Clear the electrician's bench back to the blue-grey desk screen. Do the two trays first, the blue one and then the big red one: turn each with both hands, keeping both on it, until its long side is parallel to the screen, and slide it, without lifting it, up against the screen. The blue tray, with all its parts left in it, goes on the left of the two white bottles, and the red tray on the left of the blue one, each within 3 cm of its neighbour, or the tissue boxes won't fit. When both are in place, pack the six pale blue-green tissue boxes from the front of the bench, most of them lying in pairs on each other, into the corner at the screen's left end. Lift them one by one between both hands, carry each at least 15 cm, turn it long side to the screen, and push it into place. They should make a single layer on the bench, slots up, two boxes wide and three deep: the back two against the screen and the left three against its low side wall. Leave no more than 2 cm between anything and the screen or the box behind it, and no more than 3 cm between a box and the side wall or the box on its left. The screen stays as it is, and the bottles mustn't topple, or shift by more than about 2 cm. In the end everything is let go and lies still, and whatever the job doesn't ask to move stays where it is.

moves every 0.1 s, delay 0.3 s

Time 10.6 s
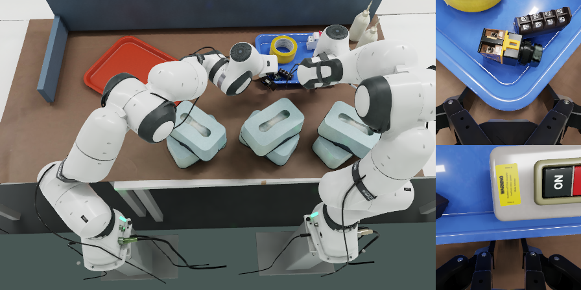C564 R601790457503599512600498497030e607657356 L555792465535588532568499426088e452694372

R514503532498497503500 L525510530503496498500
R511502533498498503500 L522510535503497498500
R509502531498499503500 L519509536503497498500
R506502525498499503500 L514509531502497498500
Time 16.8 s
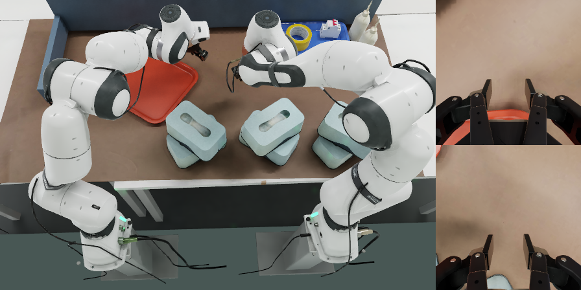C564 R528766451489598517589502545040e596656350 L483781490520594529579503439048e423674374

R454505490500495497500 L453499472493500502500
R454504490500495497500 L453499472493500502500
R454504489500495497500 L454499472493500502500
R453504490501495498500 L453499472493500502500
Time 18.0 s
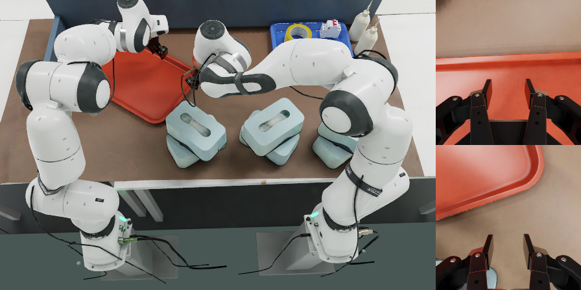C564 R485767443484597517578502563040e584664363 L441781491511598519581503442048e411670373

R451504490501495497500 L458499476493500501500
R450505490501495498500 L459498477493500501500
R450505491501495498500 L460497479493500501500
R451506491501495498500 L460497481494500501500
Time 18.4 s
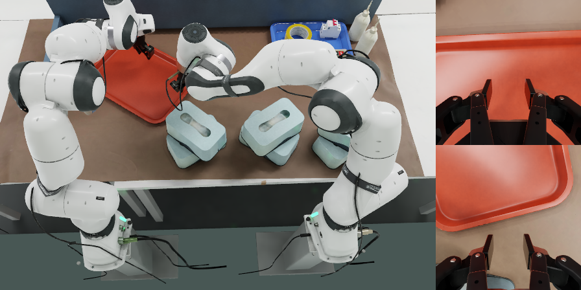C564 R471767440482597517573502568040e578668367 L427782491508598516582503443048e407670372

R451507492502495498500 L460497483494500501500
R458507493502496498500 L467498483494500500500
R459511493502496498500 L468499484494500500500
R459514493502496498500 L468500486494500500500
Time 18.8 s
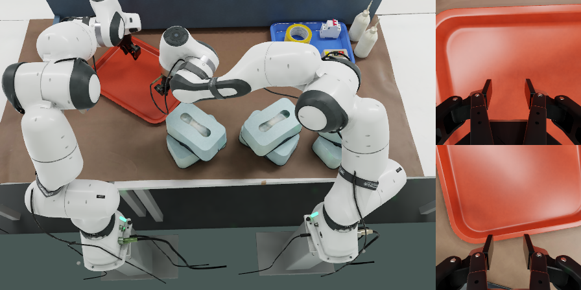C564 R457767437480597516568502573040e570675370 L413781490505599512583503444048e404670373

R457517493502495498500 L466502487494500501500
R454520492502494498500 L464503489494500501500
R453521492502494498500 L463505490494500501500
R455521493502494498500 L464505491494500501500
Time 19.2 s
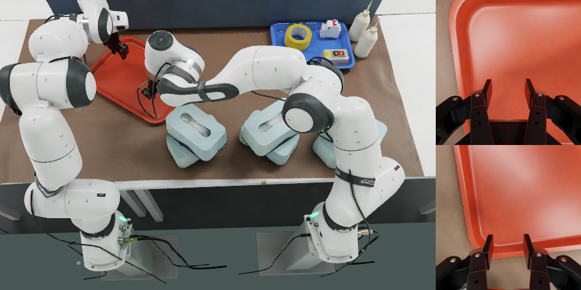C564 R445769435478596515564502577040e563682373 L401780490503600509583502445048e402670373

R466516496503495498500 L474506490495501501500
R471513498503495498500 L479505490495501501500
R476510498503495497500 L484505490495501501500
R478508498503495497500 L485504489495501501500
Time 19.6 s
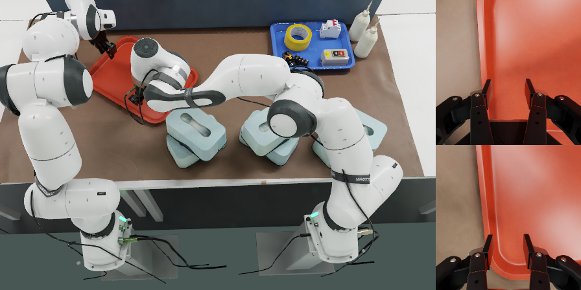C564 R431775431476596513560504580040e554693374 L387780490502600506584502446048e399671375

R480507497504495497500 L486503489495501501500
R483506497504496498500 L490503489496502500500
R486506496504497498500 L492503488496502500500
R489505496503497497500 L493504488496502500500
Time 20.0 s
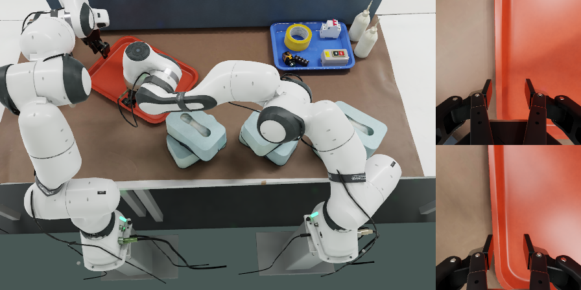C564 R425778431476596513558504582040e550700374 L382780491501600504585502447048e397673376

R490504496503497497500 L493504488496501500500
R490504496503497497500 L493504488496501500500
R489504496503497497500 L493504488496501500500
R491504496503497497500 L495503488496502500500
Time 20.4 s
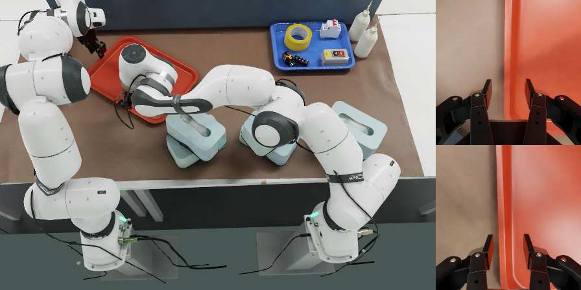C564 R422779431475596513556504583040e547705373 L379780491500600503585502447048e396673377

R493503496504497497500 L498503488497502500500
R495502496504498497500 L501503488497502500500
R498501496503498497500 L503503487497502500500
R499500496503498497500 L503503487497502500500
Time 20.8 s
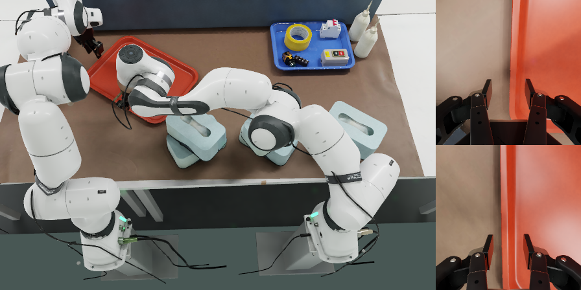C564 R419780430475596512555504583040e544709373 L376780491500600503585501447048e395674378

R499500496503498497500 L503503487497502500500
R499500496503499498500 L503503488
R498501497 L503502490
L502502492
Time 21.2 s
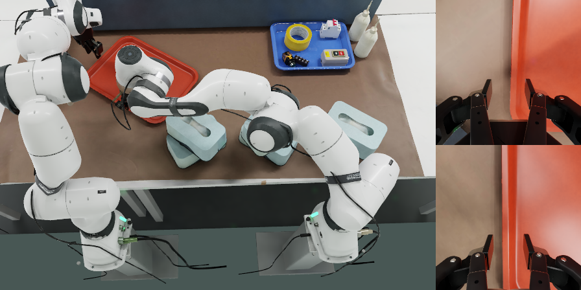C564 R419780430475596513555503584040e544710372 L376780491500600502585501447048e395674378

L502501493
R501500502 L502499495
L501497496
L501496498
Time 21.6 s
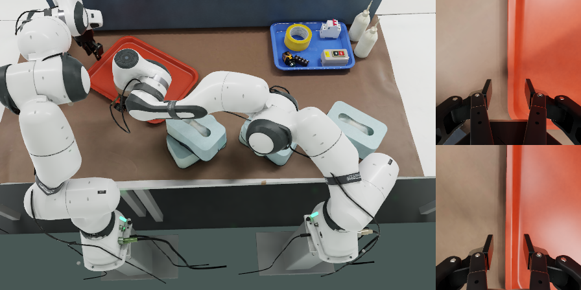C564 R418781429477596515553500585040e543710371 L376782489500600500584500446048e396674378

L500496498
L500497499
hold
hold
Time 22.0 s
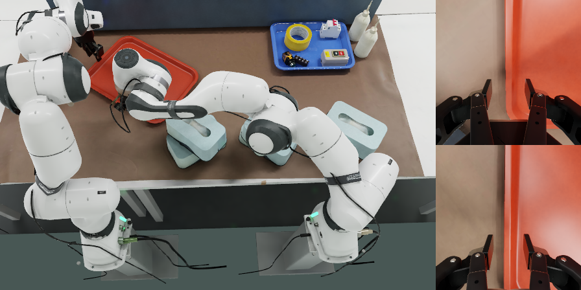C564 R418780430477596515553499585040e543710371 L376782488500600499584500446048e396674377

hold
L500502502
L501501502
L501501502
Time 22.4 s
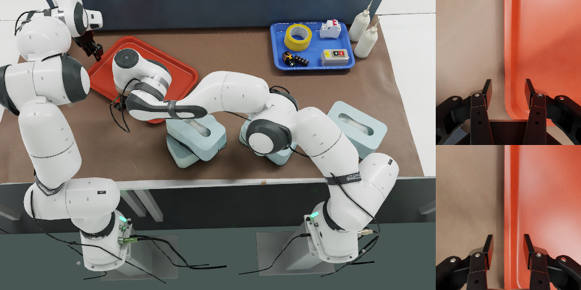C564 R418780430477596515554500584040e543710371 L376781487500600500584500446048e396673376

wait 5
R500506498 L501506501
R499513499 L501513502
R499518499 L501521502
R498522499 L501526502
R497520500 L501525503
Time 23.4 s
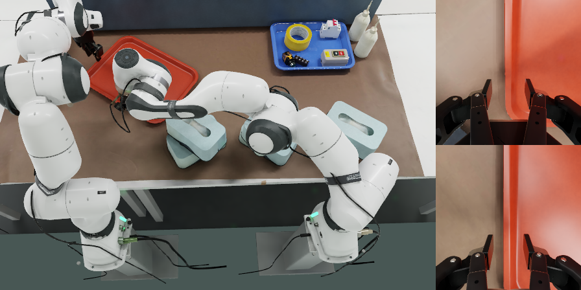C564 R419781430477596515554500584040e543710371 L376781488500600500584500446048e396673377

R496517501 L501522503
R496511501 L501516503
R496510502 L502515503
R495511502 L502515503
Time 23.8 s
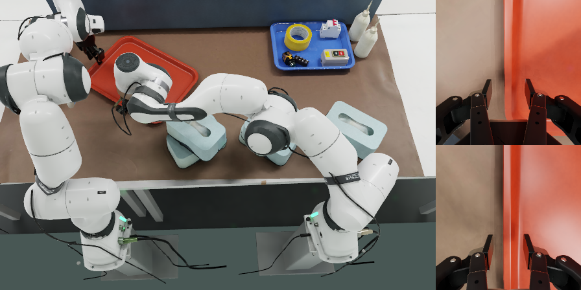C564 R419787429478597514554500584040e542713371 L376787487499600500584501446048e396674378

R495511503 L502517503
R495512503 L502516503
R494510504 L502513503
R494506504 L503509503
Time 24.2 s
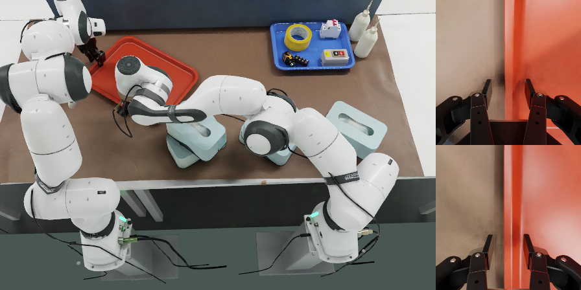C564 R419790429478597514554500584040e542714372 L376790488499600500584501446048e396676379

R495503504502500501460 L503506503500500499460
R495503504502500501460 L503504503500500499460
R495502503502500501462 L503503503500500499460
R495504501501500501478 L501504502499500499468
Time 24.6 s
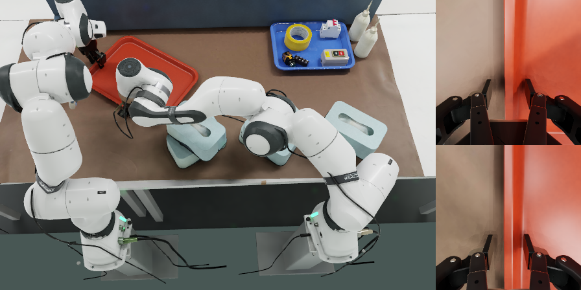C564 R419792429478597514554501584039e542715372 L376792488499600500584501446047e396677380

R496504498500500501479 L498505502500500499479
R496504498500500501479 L498504502500499499479
R496503498500500501479 L498504502500499499479
R496503498 L498504502
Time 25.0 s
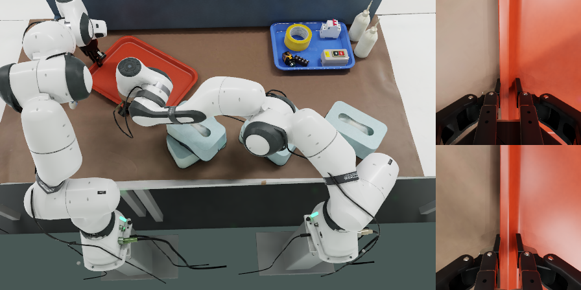C564 R418792430477596515554500584020e542716372 L377792488499600500584501445021e396676380

R500500500500500500490 L500500500500500500490
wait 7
R505500501 L503500500
R511498503500498500490 L507500500500498500490
R521497505500496500490 L513500500500496500490
R530496507500495500490 L519500500500495500490
R542495510500493500490 L527499499500493500490
R552495511499491499490 L533500498500491500490
R559492510499490498490 L537502495499490500490
R561491509499490498490 L538502492498489500490
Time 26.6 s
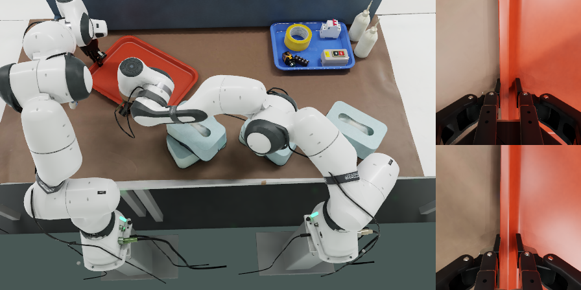C564 R420792431476596515553500585020e545711374 L378792489499600501584501446021e397676380

R561491507499490499490 L538503490498489500490
R560487505499491500490 L538505488498490500490
R559489503499491500490 L538504486498490500490
R559487501499491500490 L538504484497490500490
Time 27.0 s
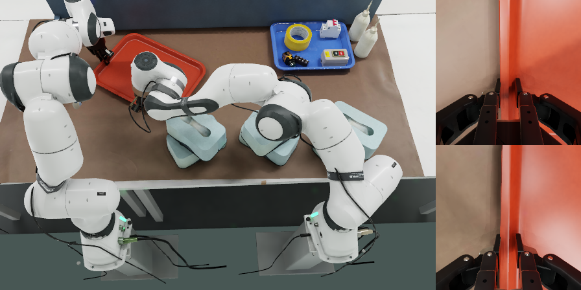C564 R431792436476596514547499588020e552703378 L385792490500600502588502452021e399676380

R558487500498491500490 L538503483497490500490
R557489499498491500490 L538502482497491500490
R556490498498491500490 L538502481497491501490
R555492498498491500490 L538502481497491501490
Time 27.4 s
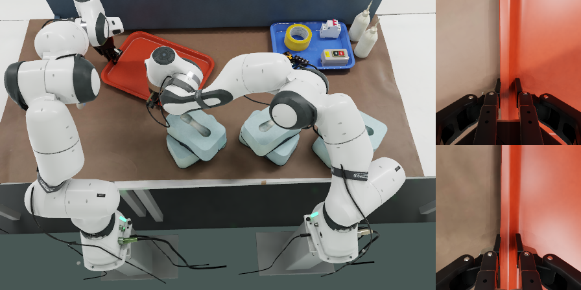C564 R445792440475596512539498592020e562693381 L395792490500600502592501460021e402676380

R554493497498491501490 L539501480498491501490
R554495497498491501490 L539501479498491501490
R555493497498491501490 L539503478498491501490
R555495497498491501490 L540503478497491501490
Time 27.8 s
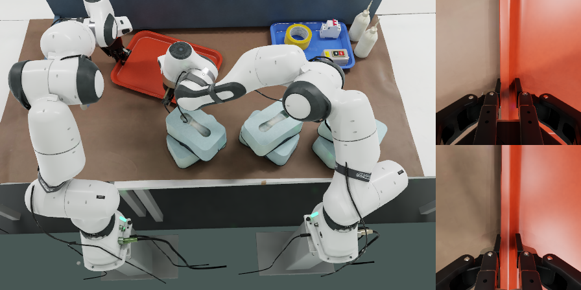C564 R456792443475596510533498594019e569688383 L402792489500600502594501466020e404675379

R555496497498492500490 L541500477497491501490
R554498496499492500490 L541499477497491501490
R554498495499492500490 L542497476497491501490
R554499495498492500490 L542498475497491501490
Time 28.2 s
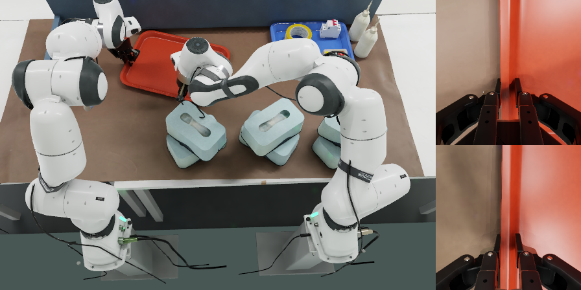C564 R468792446474596508525499597019e577683384 L411792488500600502596500474020e407675378

R554501495498492500490 L543498474498491501490
R556500494498491501490e533479490 L545500473497491501490
R565499495498489501490 L552500471497490500490
R565501495498490501490 L553497471497490500490
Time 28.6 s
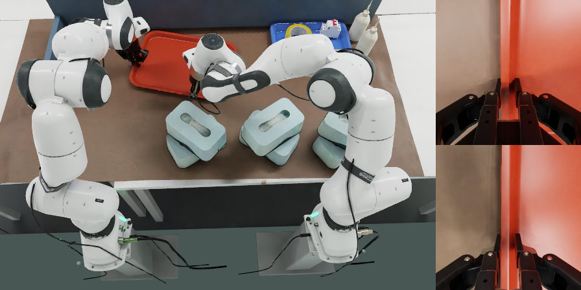C564 R478792448474596507520498598019e584679384 L418791486500600502598501481020e410674377

R558502492499491500490 L550497472497491500490
R559499490499489500490e531478483 L550499470497491500490
R567498491499488501490e535475481 L557500468497491500490
R565500490499490500490 L556500469497491500490
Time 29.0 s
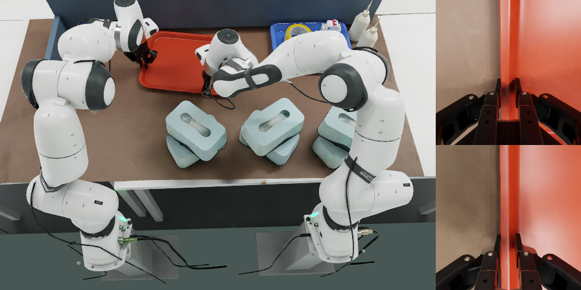C564 R490792451474596504513499599019e591677384 L427791484499600503599501489020e413673376

R559500488499490500490e527479479 L552503469497491500490
R565498488499488501490e531477477 L557504468497491499490
R562495493499491500490 L555504476497493499490
R562493495499490501490e526479478 L554505482497494499490
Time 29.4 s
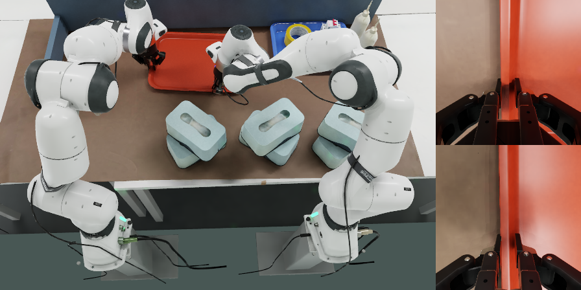C564 R502791454473596502505499600019e597675384 L436791481499600503600501497020e415673375

R565490505499491502490e528481480 L558505494497496499490
R566490512499491502490e529484484 L559504504496497498490
R553492509499495501490 L549504507496499499490
R532495506 L533505514496500500490
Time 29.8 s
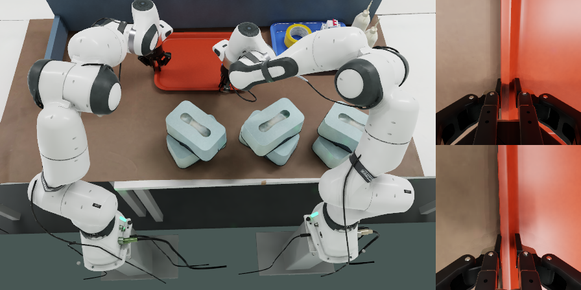C564 R509791456474597502501499600018e601674383 L442791480498600503600502502020e417673374

R517498501 L520505516496500501490
R512499501 L515506516496500501490
R512501503497499499490 L515505516497500501490
R510503502497499499490 L514505513
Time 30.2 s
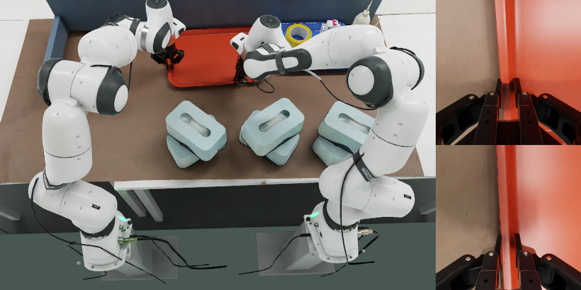C564 R522790463472596501496497600017e608673383 L454791483500600503600500503019e421676377

R510504504497499500490 L513505512
R510505506 L513505512
R510505508 L513504512
R511506510 L514503513
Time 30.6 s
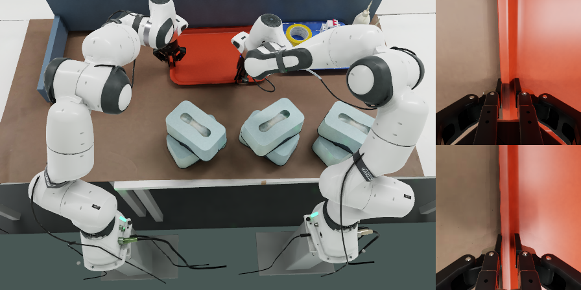C564 R523791464472596501497498600017e608673383 L456791486499600502600500503019e422679379

R512506512 L515504514
R512506511 L514503513
R512506511 L514503512
R512505511 L514503512
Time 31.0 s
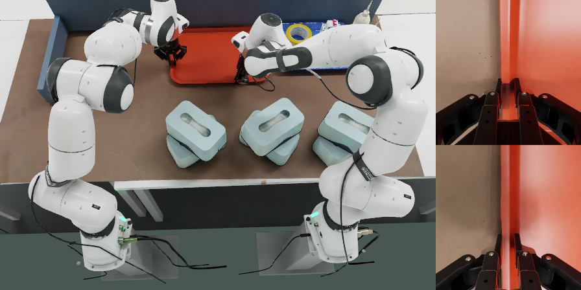C564 R523791465472596500497499600017e608674384 L456791488499600500600501503019e423681381

R513504511 L514502512
R513503511 L514502512
R500500500500500500490 L500500500500500500490
hold
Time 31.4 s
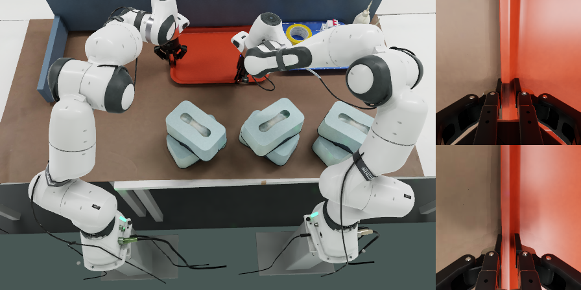C564 R523791465473596500497499600017e608674384 L456791488499600499600501503019e423682382

R501500499
R501499499
R502499498
R502499498
R502499498
R502499498
R502499498
R502499498
R502499498
R502499498
R502499498
R502499498
R502499498500500500524 L500500500500500500523
R502499498500500500524 L500500500500500500523
R502499498500500500524 L500500500500500500523
R503500496499500500514 L500500500500500500515
R504500495
R505500495
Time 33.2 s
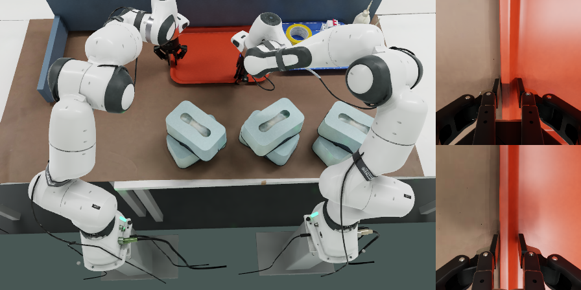C564 R523791465472596501497499600033e608674384 L456791488499600499600501503032e423682382

R505500495
R505499495
R504499495
R504499495
